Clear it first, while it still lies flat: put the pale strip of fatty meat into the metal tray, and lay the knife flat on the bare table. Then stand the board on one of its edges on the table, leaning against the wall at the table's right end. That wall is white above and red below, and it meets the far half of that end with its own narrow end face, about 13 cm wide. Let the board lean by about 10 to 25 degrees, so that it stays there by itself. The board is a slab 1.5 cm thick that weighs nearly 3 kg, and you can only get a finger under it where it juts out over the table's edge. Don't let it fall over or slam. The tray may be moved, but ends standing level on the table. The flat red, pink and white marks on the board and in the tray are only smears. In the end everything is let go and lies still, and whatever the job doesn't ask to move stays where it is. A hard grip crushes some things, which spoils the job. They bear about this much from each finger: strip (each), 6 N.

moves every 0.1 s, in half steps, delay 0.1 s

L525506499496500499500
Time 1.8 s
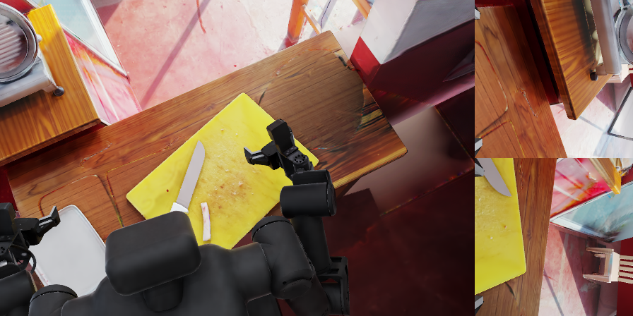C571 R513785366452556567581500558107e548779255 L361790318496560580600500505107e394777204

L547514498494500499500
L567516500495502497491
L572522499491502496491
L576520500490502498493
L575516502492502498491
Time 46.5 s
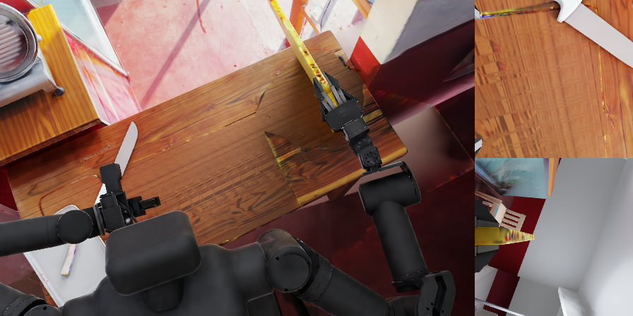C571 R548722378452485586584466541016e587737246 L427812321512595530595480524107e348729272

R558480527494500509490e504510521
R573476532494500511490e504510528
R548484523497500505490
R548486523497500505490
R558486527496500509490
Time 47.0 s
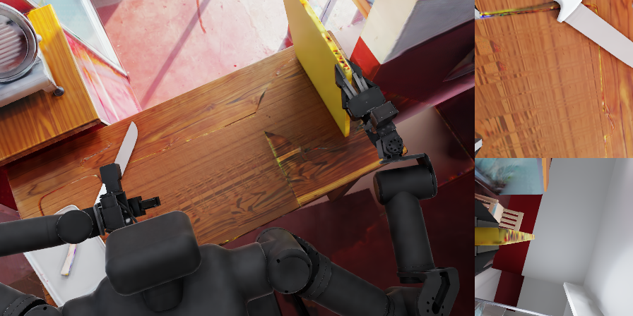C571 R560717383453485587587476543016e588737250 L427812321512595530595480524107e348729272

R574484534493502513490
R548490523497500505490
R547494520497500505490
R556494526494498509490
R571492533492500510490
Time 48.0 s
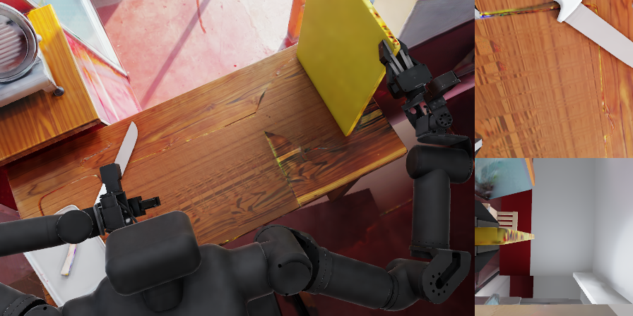C571 R588714397457484589590500544016e592735264 L427812321512595530595480524107e348729272

R542502521494498507490
R554504526494496509490
R558506527494500509490
R554508526494500509490
R553510528494498511490
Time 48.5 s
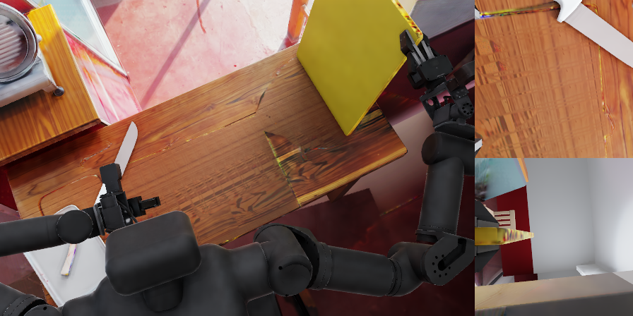C571 R601714403459484590590510543016e593732273 L427812321512595530595480524107e348729272

R557514529492498510490
R555516528492496510490
R531512517495496505490
R528512514495498503490
R528512514495496505490
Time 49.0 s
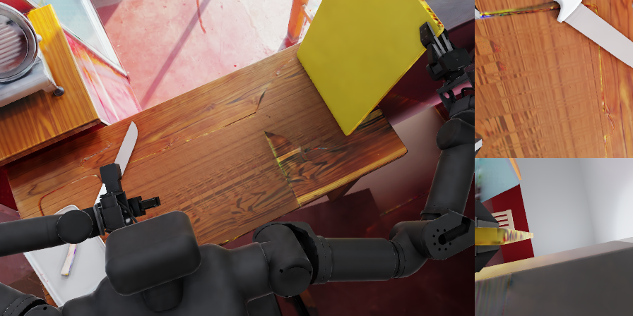C571 R614716409461483591588521542016e593727284 L427812321512595530595480524107e348729272

R529514516495498505490
R514510509
R511510506496496501490
R511508506496494501490
R510508508496496501490
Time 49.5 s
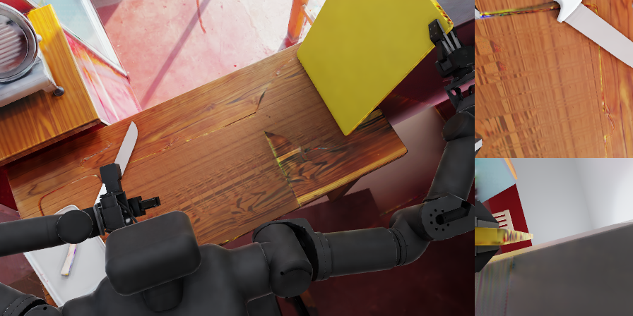C571 R620718412462484591587527541016e592723291 L427812321512595530595480524107e348729272

R507506506e493494521
R503504503
R502502502498496500490
R502502502
R502502502498496500490
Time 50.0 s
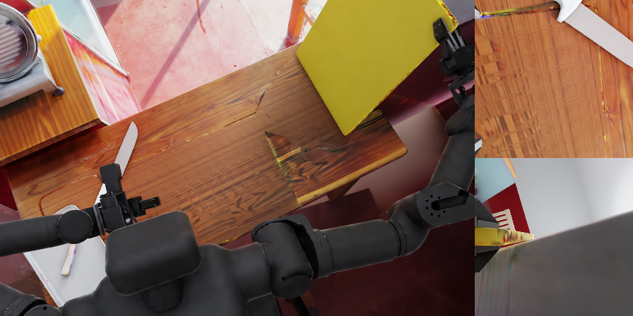C571 R623719414462484591587529541016e591720296 L427812321512595530595480524107e348729272

R506504501
R504504499
R503504497
R501502496
R501502496
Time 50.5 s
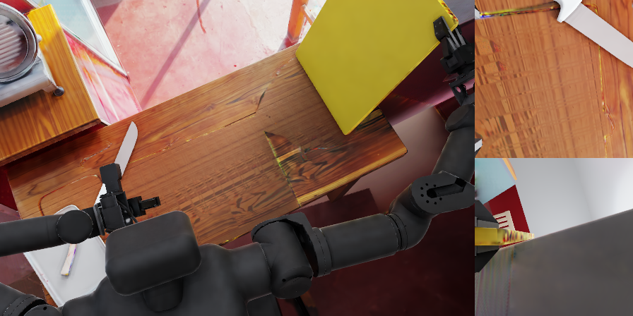C571 R624719415462484591586530541016e590718299 L427812321512595530595480524107e348729272

R501502494
R501502494
R501502496
R501502496
R501502496
R501502496
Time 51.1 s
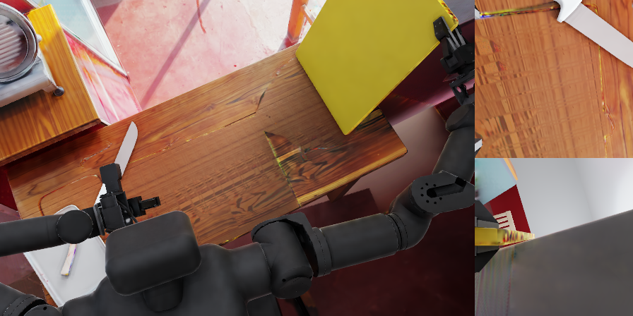C571 R624719415461485591586529541016e590717299 L427812321512595530595480524107e348729272

R501502496
R505502497500498502490
R510504500
R510506502
R508506502
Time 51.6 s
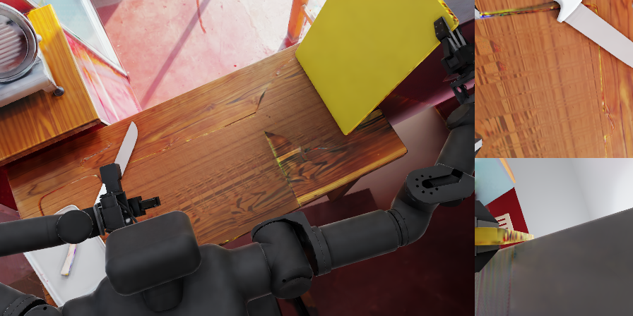C571 R624719415461484590585531543016e590715301 L427812321512595530595480524107e348729272

R506504499
R504504499
R504504499e503508495
R504502499e504508493
R504502499
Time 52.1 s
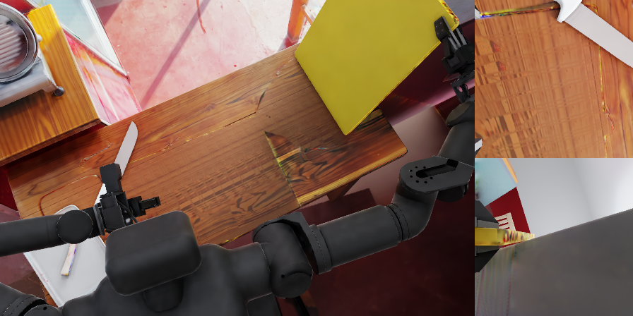C571 R624719415460485590585530543016e589713302 L427812321512595530595480524107e348729272

R504502499
R504502499
R504502499e504506493
R504502499e504508493
R504502499e504508491
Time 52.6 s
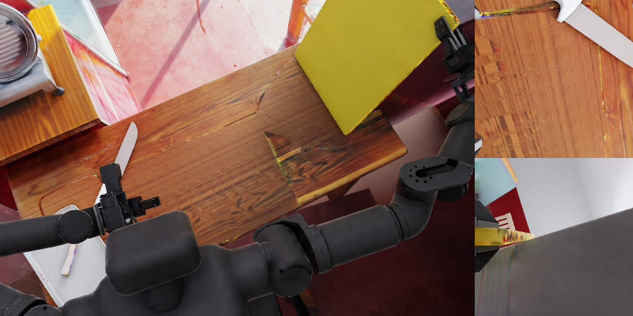C571 R624719415460485590585530543016e589713303 L427812321512595530595480524107e348729272

R504504499e504506491
R504502499e504506491
R504502499e504506491
R504502499
R504502499
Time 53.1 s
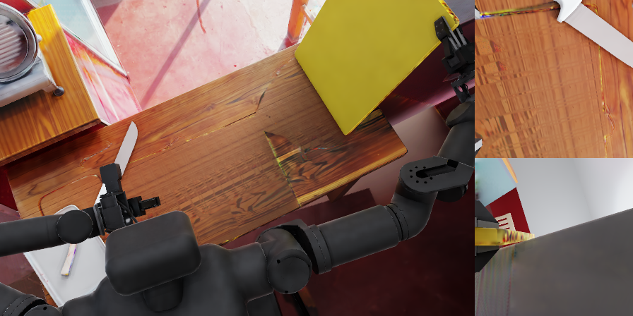C571 R624719415460485590585530543016e589714303 L427812321512595530595480524107e348729272

R504502499
R504502499
R504502499498502502529
R504502499498502502529
R500502498500500500524
R494506501498498500507
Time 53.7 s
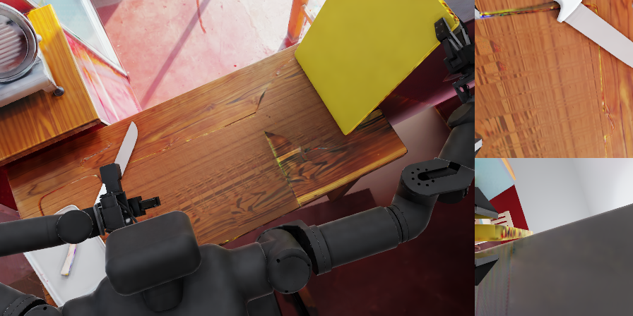C571 R626719415462484591586531541040e589714302 L427812321512595530595480524107e348729272

R496504501
hold
hold
hold
R508504481
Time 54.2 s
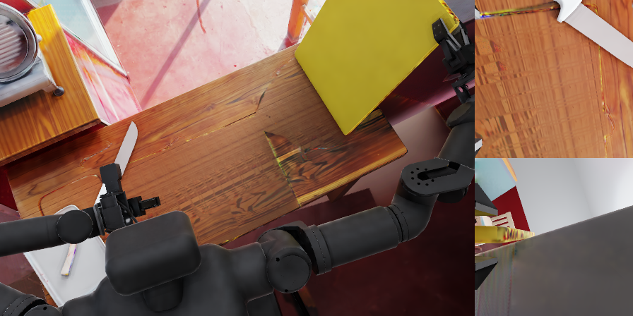C571 R625720415461485591585531542044e590714300 L427812321512595530595480524107e348729272

R516506463
R526500446
R527500442
R522494437
R509494437
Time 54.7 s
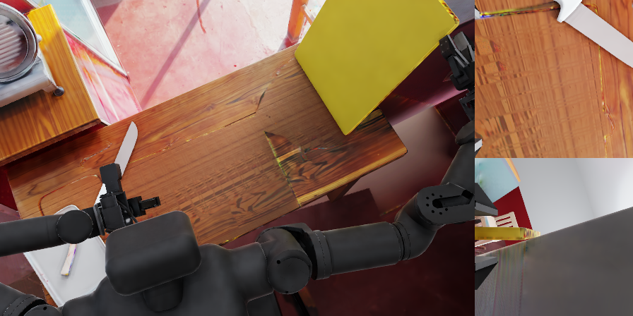C571 R629723404461487591586531541044e593718291 L427812321512595530595480524107e348729272

R489482436
R473478445
R469474453
R480484471
R485490476
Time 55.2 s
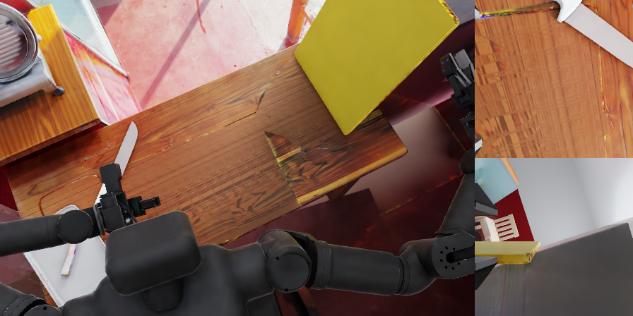C571 R626719390461485591585531541044e595723272 L427812321512595530595480524107e348729272

R484492478
R486492479
R487492483
R489494485
R492496488
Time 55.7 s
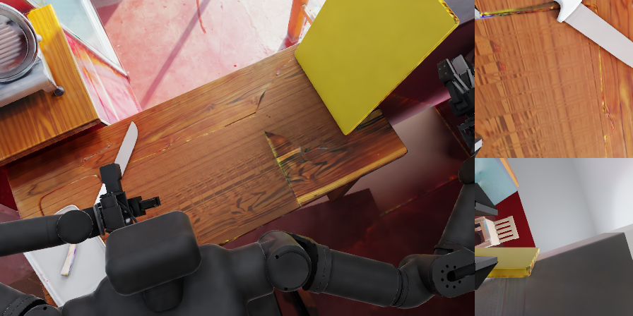C571 R622717385461485591585531542044e594724265 L427812321512595530595480524107e348729272

R494496491
R494496491
R494498491e498512491
R496498491e497512493
R497492495
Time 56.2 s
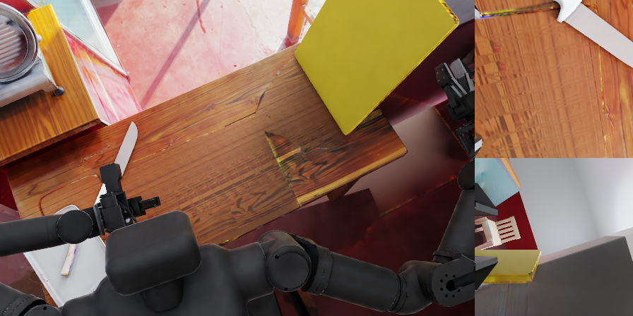C571 R621717383461486591585531541044e594725262 L427812321512595530595480524107e348729272

R498496498
hold
hold
hold
hold
